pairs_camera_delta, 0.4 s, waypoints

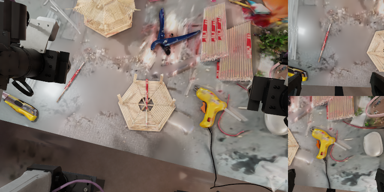R 282 -4 552, 5 -14 99, 99 14 -3, 90. L -223 -78 606, 9 -11 99, 98 18 -7, 78. Camera 835, 0 -31 -95

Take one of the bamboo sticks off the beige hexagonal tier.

L: position x=+53 y=+7 z=+34 rotation rx=+3.2 ry=-1.5 rz=-4.4 grip=-11
